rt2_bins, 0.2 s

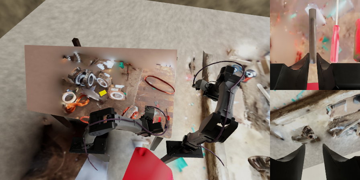R 263 -472 223, 23 -11 -97, 89 -38 25, 35. L 151 -62 21, 69 -11 -72, -16 -99 0, 13. Camera -182 15 982, 53 1 -85, 3 -100 1

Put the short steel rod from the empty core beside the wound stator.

0 128 128 128 128 128 128 156 128 128 128 127 127 128 177
